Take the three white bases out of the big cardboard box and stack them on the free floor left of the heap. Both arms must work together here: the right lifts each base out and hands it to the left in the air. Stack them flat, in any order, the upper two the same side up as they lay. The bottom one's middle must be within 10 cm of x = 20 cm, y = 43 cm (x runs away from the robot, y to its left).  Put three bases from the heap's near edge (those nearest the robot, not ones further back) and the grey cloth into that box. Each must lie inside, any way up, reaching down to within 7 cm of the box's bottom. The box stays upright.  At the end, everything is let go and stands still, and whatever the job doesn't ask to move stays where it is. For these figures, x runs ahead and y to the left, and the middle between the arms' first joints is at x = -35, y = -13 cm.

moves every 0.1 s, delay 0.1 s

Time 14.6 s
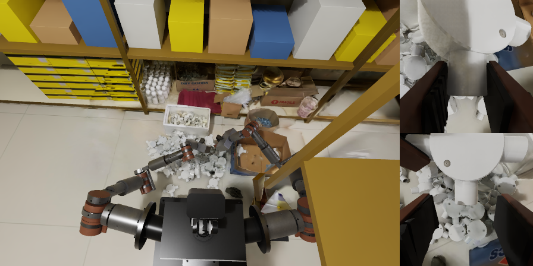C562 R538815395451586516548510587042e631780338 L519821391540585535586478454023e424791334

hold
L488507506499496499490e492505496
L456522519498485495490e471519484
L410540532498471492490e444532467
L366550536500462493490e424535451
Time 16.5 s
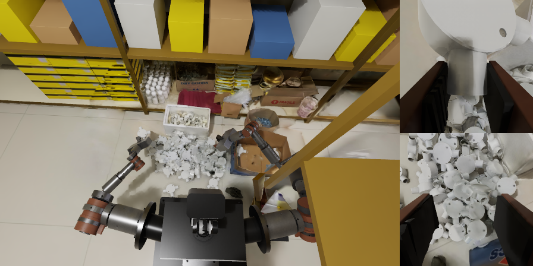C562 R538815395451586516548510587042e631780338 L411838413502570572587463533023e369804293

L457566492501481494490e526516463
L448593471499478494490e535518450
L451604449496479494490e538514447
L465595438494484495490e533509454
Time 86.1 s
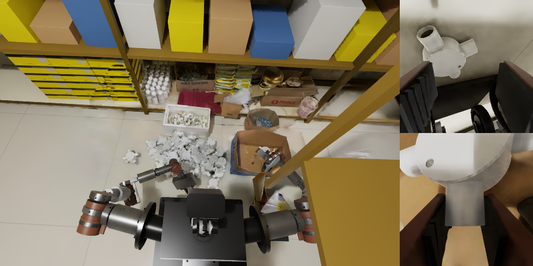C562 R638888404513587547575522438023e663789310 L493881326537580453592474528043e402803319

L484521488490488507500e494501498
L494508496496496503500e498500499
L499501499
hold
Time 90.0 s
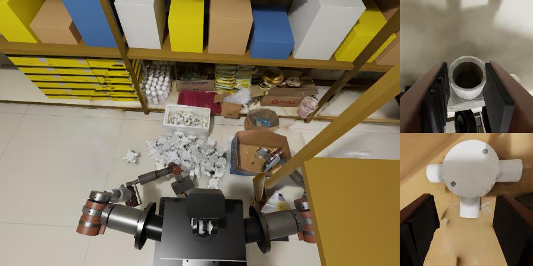C562 R638883403512588547575522438041e667787309 L493887322537578450590482540024e405804318

hold
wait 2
L508494507499497500490e505497505
L529476526496489499490e514491517
L553453546492480498490e524482530
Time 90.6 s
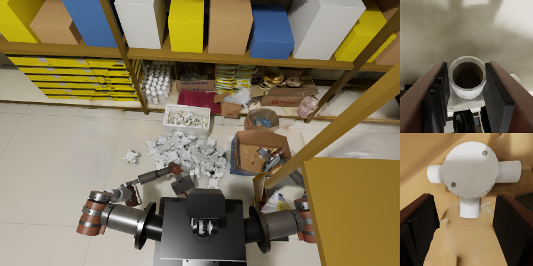C562 R639883403512588547575522438041e667787309 L496884326540577450587485547024e408802321

L568434558489475496490e531475537
L568426557487476495490e531471537
L557432547488480496490e527473531
L536454529492488497490e517481519
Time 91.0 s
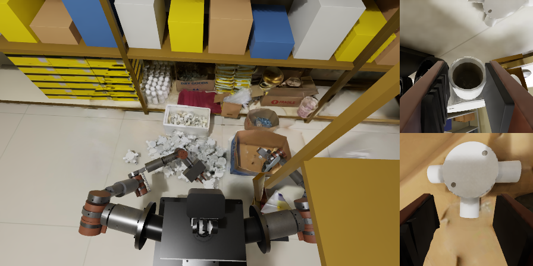C562 R639883403512588547575522438041e667787309 L524855348560566455565493576024e418793333

L514480511498496498490e507492508
L503497502
hold
hold
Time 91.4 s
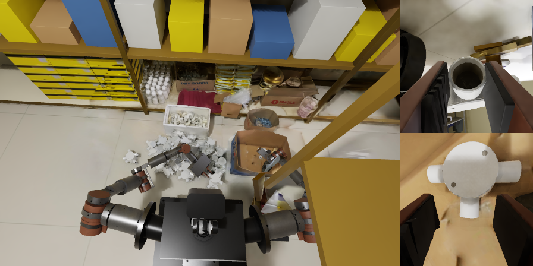C562 R639883403512588547575522438041e667786311 L529850350564563455562493578024e421790336

hold
R487491503500495500500e500497504
R454469506500484500500e501488515
R422444504499470498500e502478528
R409428493498461496500e502469535
R417429477498459495500e503466533
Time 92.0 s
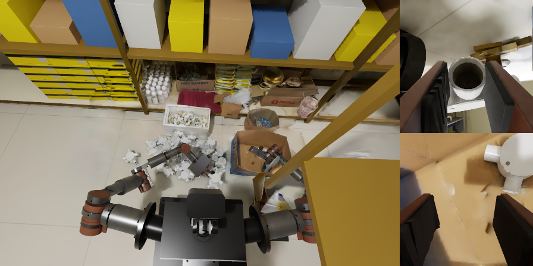C562 R615867402499589546591519464041e668781316 L529850350564563455562493578024e421790336

R439442469499464494500e504469526
R467465475499477496500e503479516
R488486491500491498500e501491507
R498497499
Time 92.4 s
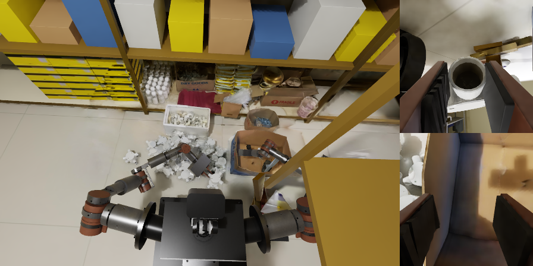C562 R593847392486591540599513506041e670770326 L529850350564563455562493578024e421790336

hold
hold
hold
R481498487498494501500e495501503
R437491450494477502500e482502513
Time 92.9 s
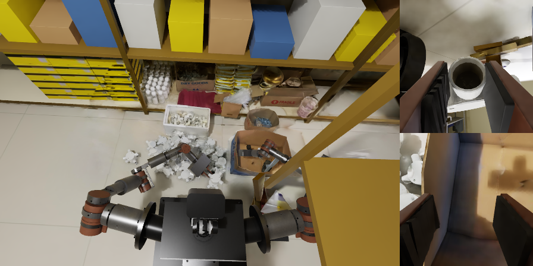C562 R592847392486591539599512507041e668770327 L529850350564563455562493578024e421790336

R400479407491459503500e467501523
R399470382492450503500e458498527
R427469385494452502500e460495525
R462478421496467500500e472495517
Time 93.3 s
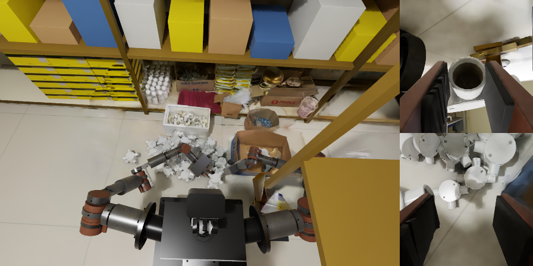C562 R551837346465593509572521566041e656770336 L529850350564563455562493578024e421790336

R486491469499487500500e487498507
R497498495
hold
hold
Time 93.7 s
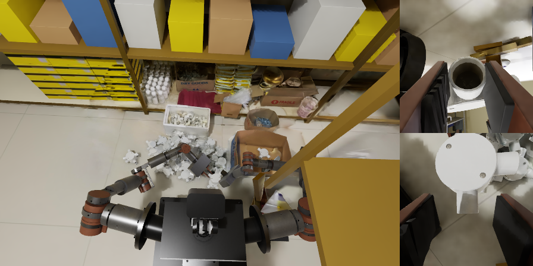C562 R548834339464593504564521574041e651769339 L529850350564563455562493578024e421790336

hold
L500495501499501499490
L500490503
L501488504498501498490
L501489504498501498490
L501489504
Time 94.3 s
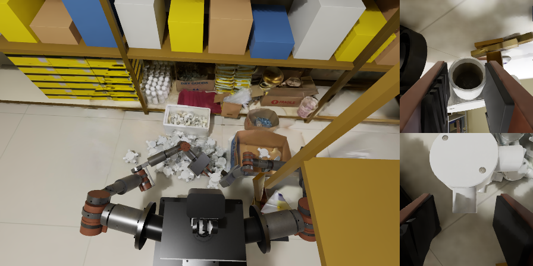C562 R548834339464593504564521574041e651769339 L528847351564561453563494577024e422788338

L501489503
L501489502
L501489502
L501490502e495494507
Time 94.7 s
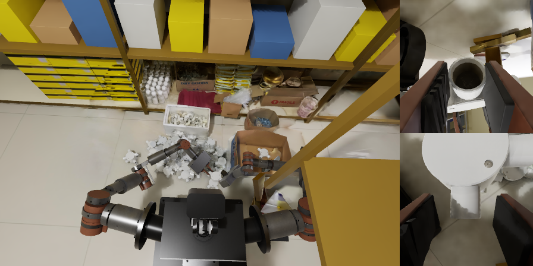C562 R548834339464593504564521574041e651769339 L529842352564560452563494577024e421787339

L501492502e495494508
L500494502
L500495501
L500498501
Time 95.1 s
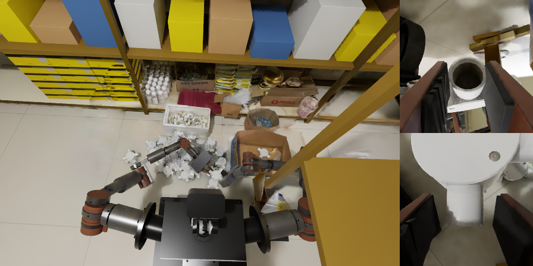C562 R548834339464593504564521574041e651769339 L529839353564560452563494577024e421785341

hold
hold
hold
R500500500500500500460
R500500500500500500460
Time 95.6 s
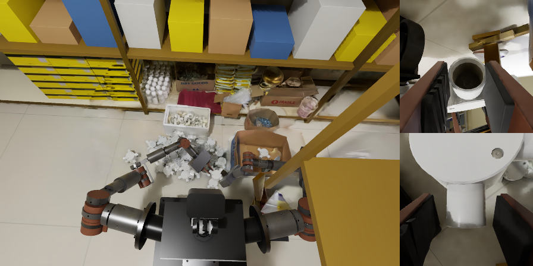C562 R548834339464593505564521574024e651769339 L529839353564560452563494577024e420785341

R500500500500500500476
R500500500500500500477
R500500500500500500477
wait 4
L500500500500500500520
L500500500500500500520
L500500500500500500512
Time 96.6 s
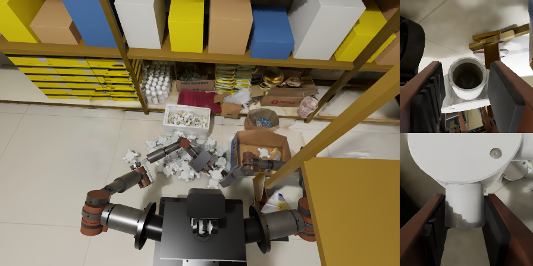C562 R548834339464593505564521574024e651769339 L529839353564560452563494577037e420785341

hold
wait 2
L498495501
L496490502
L495488503
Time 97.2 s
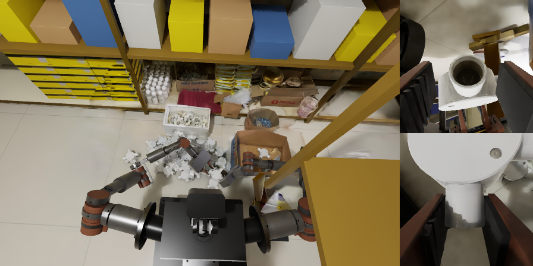C562 R548834339464593505564521574024e651769339 L529837353564560452563494577043e420785342

L495489503
L495489504
L495488504
L495488504
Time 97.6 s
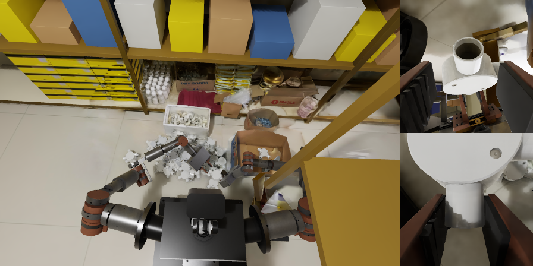C562 R548834339464593505564521574024e651769339 L527832354564560452563494577043e417784343

L495489503
L497494502
L499498501
hold
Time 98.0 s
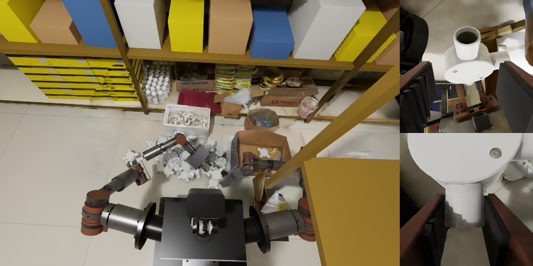C562 R548834339464593505564521574024e652769338 L525829355564560452563494577043e416783344

hold
R507504520501506501490e508499497
R529512571506520501490e528495490
R568517622512533500490e547490481
R605514641516538498490e556485475
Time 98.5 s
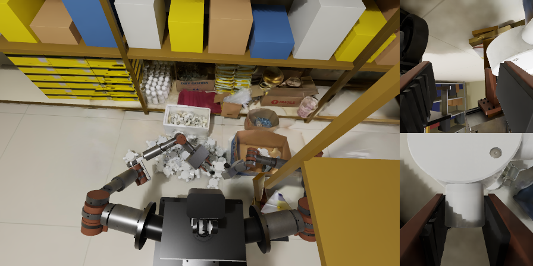C562 R562838367467591523581515557024e660767335 L525829355564560452563494577043e416783344

R572507581510522498490e533490484
R571501562509517497490e527489486
R568497558509516498490e524489487
R543498530505510498490e514493492
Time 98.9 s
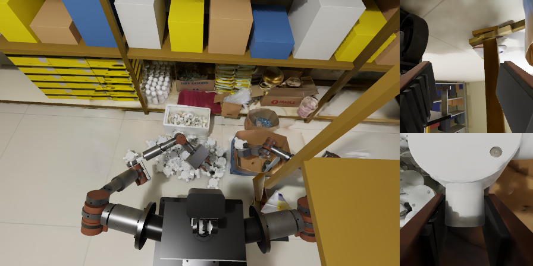C562 R598839401482587546596504529024e673763329 L525829355564560452563494577043e416783344

R508500504
hold
hold
hold
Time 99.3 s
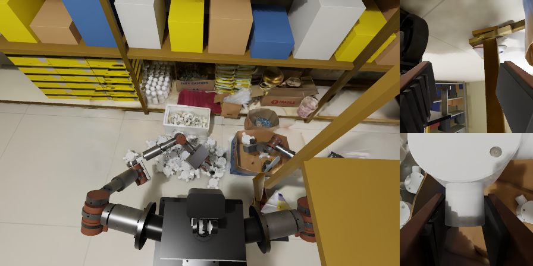C562 R599839402483586548596504527024e675763326 L525829355564560452563494577043e416783344

R502510503500501501490e498505498
R510536509500506502490e494519492
R523569509499511502490e489534484
R534593499498513502490e486543475
R542601484497513501490e486544469
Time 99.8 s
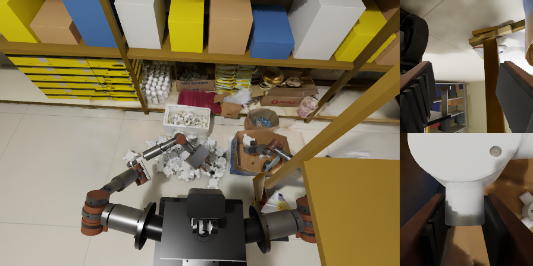C562 R608863406486585550599507514024e672772321 L525829355564560452563494577043e416783344

R541591472497511499490e488537469
R529560474497507498490e492523479
R512525486498502499490e497509491
R501504497
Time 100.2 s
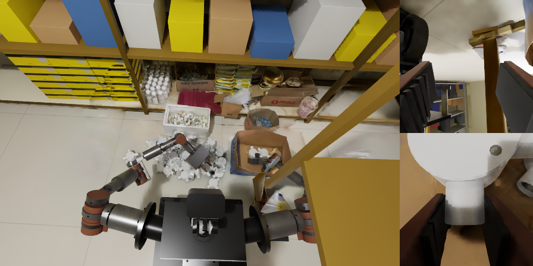C562 R620890396493588548600506503024e668784312 L525829355564560452563494577043e416783344

hold
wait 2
L499503498502502499500e499503498
L498512492508506499500e499507494
L496522486516511499500e499512489
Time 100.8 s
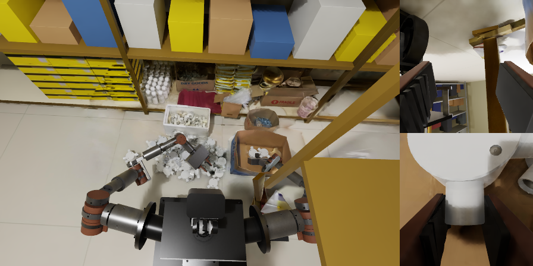C562 R620890396493588548600506503024e668784312 L525830355563561453565491576043e416784343

L495529481522517499500e499516484
L496531478526521498500e500519481
L498528477529523496500e499521477
L500523477529523495500e498521475
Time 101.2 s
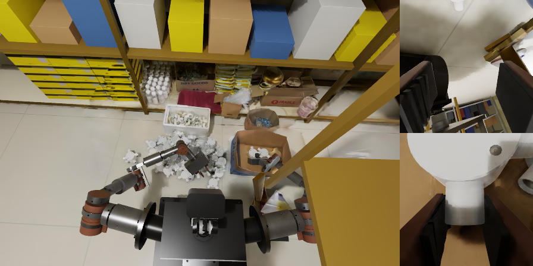C562 R620890396493588548600506503024e668784312 L522844347553577464582462542043e415791336

L502517479528523495500e499520475
L503510482526521495500e500517477
L505504485522518495500e500514480
L504501488516514496500e500510484
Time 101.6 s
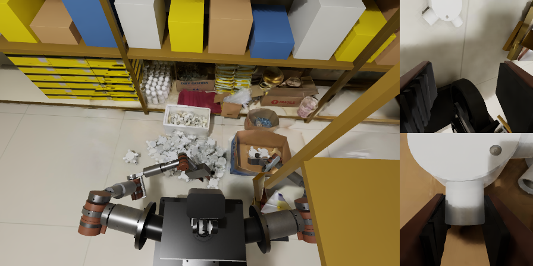C562 R620890396493588548600506503024e668784312 L523848341551583479585447497043e414798327

L503500493509507498500e500506490
L501500497503502500500e501502496
hold
hold
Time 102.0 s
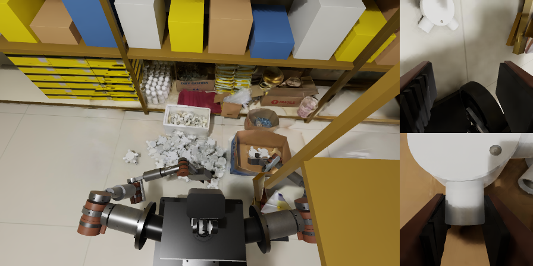C562 R620890396493588548600506503024e668784312 L523848339552584482583446487043e414801324

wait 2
L501505502502501499500e500502497
L503518507508503498500e500505492
L504534511514507498500e501509485
L503546512519511499500e502511479
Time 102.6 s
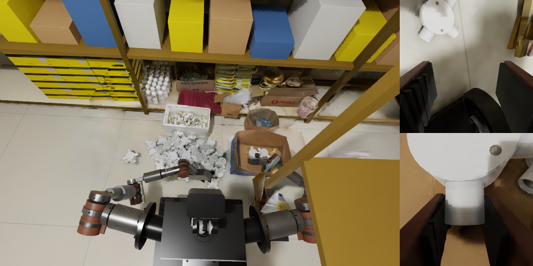C562 R620890396493588548600506503024e668784312 L525855342553584490580446476043e414803320

L502552510523514500500e502513474
L499555504525517501500e501513471
L498551497524519501500e500512472
L498544491521519502500e500510474
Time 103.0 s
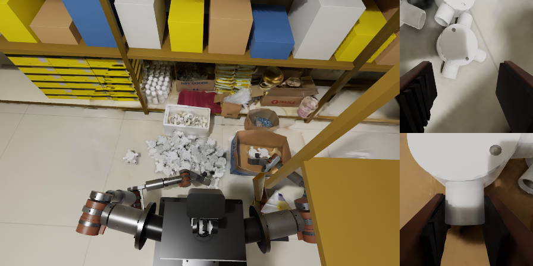C562 R620890396493588548600506503024e668784312 L526877346554584508569461439043e414807310

L498533490517515502500e501507480
L499520492510509501500e500504487
L498508495503504501500e500502495
L500501498
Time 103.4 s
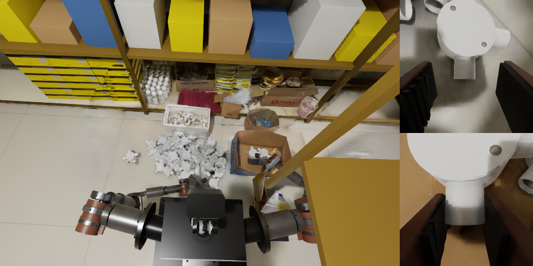C562 R620890396493588548600506503024e668784312 L525887342554583513559473423043e414810304

hold
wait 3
L503508501e505499500
L507523501e513498501
L506526500e514498501
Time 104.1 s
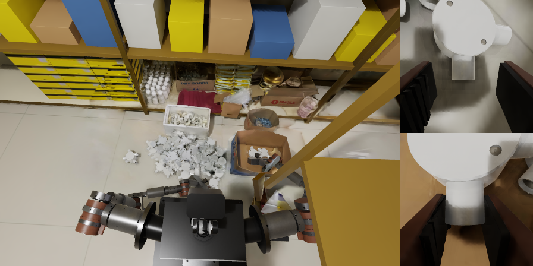C562 R620890396493588548600506503024e668784312 L526891342555583513558473423043e416809303

L503513499e507499501
L501502500
hold
hold
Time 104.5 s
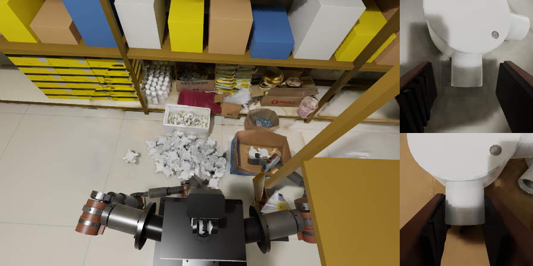C562 R620890396493588548600506503024e668784312 L527894342554583513559473423043e419809304

hold
hold
Re500501499 L500500499500500500493e499499503
R500506499 L500502499500499500493
R500511499501501500490 L501504500
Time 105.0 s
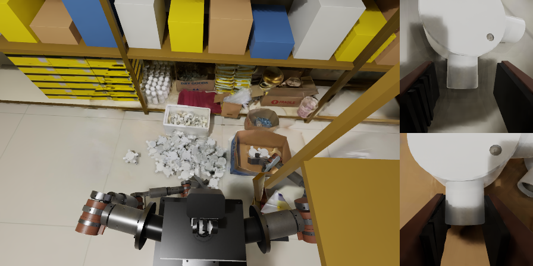C562 R620889397493587549600507503024e668784312 L528894342555583513558473423039e419809304

R500511499 L502504499
R500506499e497502500 L501502499e500498506
R500506499 L501502500
R500507500 L501503500
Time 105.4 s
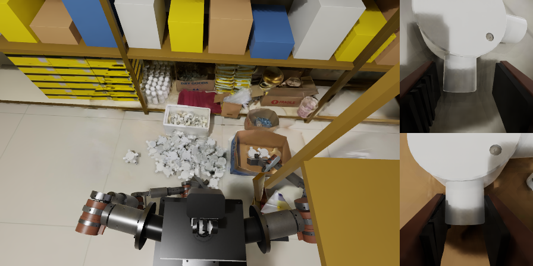C562 R620893397493587549600506503024e666786312 L530895341556582513559473424038e420809305

R500506500 L501503499
R500504500 L500502500500500500494
R500503500 L500502500500500500494
R499501500500501500514 L500501500500500500466
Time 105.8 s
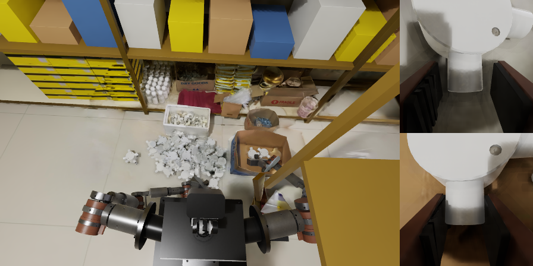C562 R620895397493587549600507502024e665787312 L528897342554583513559473424034e420808305

R500500500500501500510 L500500500500500500467
L500500500500500500478
L500500500500500500478
L500500500500500500478
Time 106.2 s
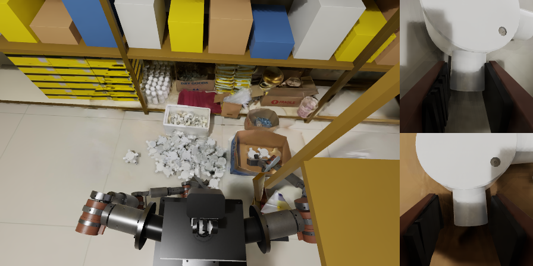C562 R620895397493587549600506502034e665787312 L528897342554583513559473424023e420808305

hold
hold
R500495499500500500508 L500496500
R501489498500500500508 L500491499
R500487498 L501489500
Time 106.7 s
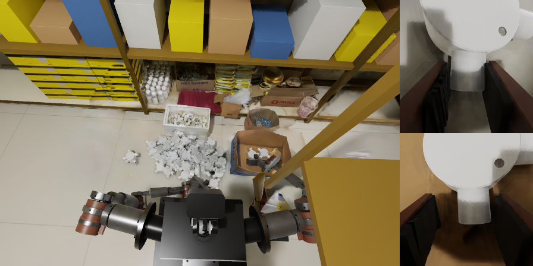C562 R619893397493587549600507502042e666786311 L529894342555583513559473424023e419808305

R502487499 L501489500
R501487499 L500490500
R501488499 L500490500e498502495
R501488499 L500490500e498502495
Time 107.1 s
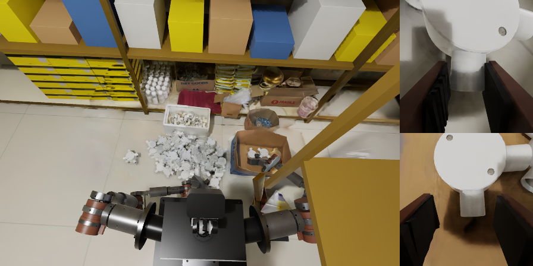C562 R619889396493587549600507502042e669784311 L529890342555583513559474423023e418808306

R502487498 L500490499
R502492499 L500494500
R501498500
hold
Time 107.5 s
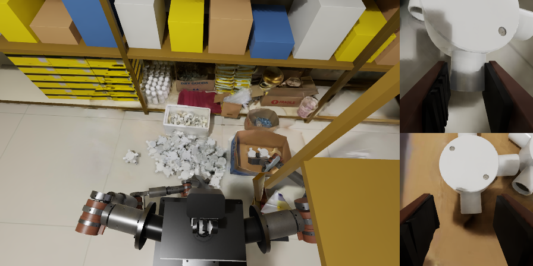C562 R619885396493587550600507503042e671782311 L530887342555582514559473423023e418809305

hold
L502494501e501500500
L506479502500501500490e501500500
L510460504501502499490e502499501
L512444505501503497490e502499502
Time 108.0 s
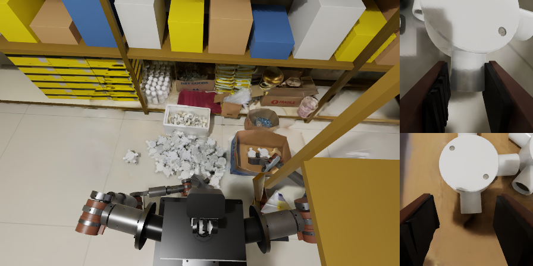C562 R619885395493587549600507503042e671782311 L530880342554583513558474423023e418809305

L510436503501504497490e502499502
L505434502502504497490e503499502
L501439501502504497490e503499502
L499452499501504498490e503499502
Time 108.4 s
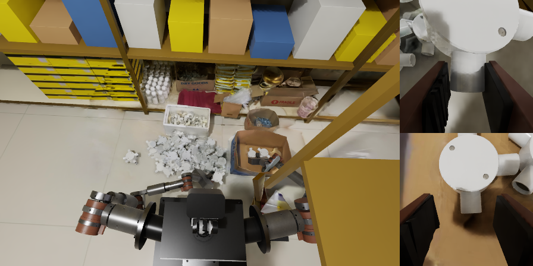C562 R619885395493587549600507503042e671782311 L532856343558581511553474419023e418808305

L499470499501503499490e502499501
L499489500e501500500
hold
hold
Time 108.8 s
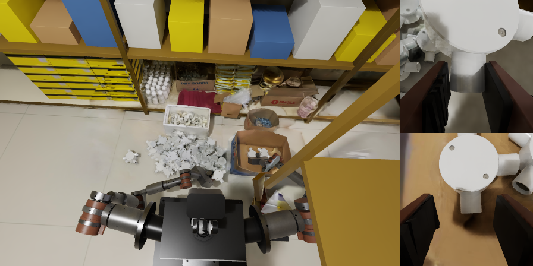C562 R619885395493587549600507503042e671782311 L532845343559580510550474417023e419808307

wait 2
L491500513501500501490e495499505
L475498538504499503490e486495516
L472496544505499503490e484494519
L485497524503499501490e491497510
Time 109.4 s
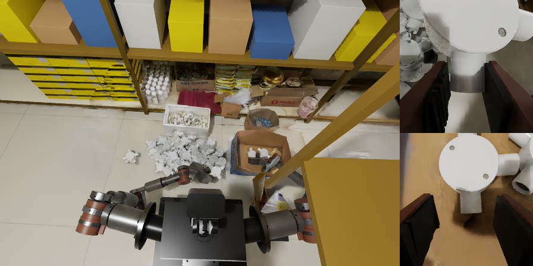C562 R619885395493587549600507503042e671782311 L526845352558581513550478417023e417807309

L496499506
hold
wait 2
R496495501499502502500e500499502
R486482504497508506500e499496506
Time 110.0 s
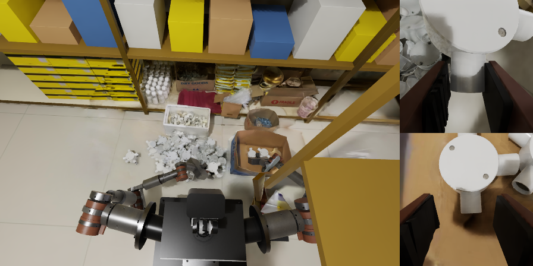C562 R619885395493587549600508501042e671782312 L523844357556581515551480416023e415806312

R473465506494514511500e498493511
R463450506492516514500e497491515
R458441501490517515500e497489517
R458439495489516515500e497488518
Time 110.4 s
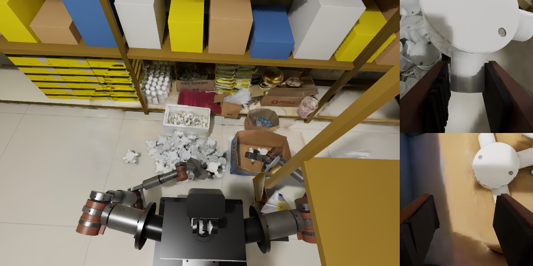C562 R608870395488590541595523479042e671779315 L523844357556581515551480416023e415806312

R462442491490512513500e497488516
R472452489492508509500e498490512
R484470492495504505500e499494508
R494488498498501502500e499498503
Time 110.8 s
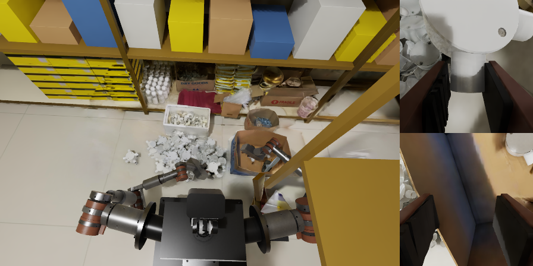C562 R593847391478592531585534460042e670775321 L523844357556581515551480416023e415806312

R499498500
hold
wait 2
R490500497497504502500e492504503
R465499489487512507500e472513511
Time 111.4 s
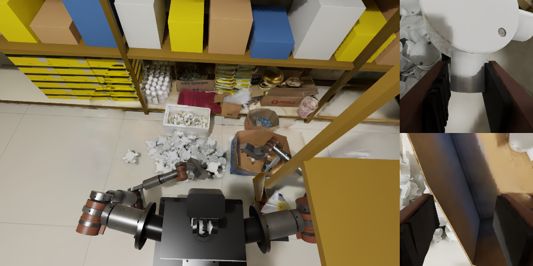C562 R592847390478593529583533456042e665777323 L523844357556581515551480416023e415806312

R435494476475518511500e447521518
R413483463468521513500e429523521
R406472454466518511500e424518519
R419468454470512508500e431510515
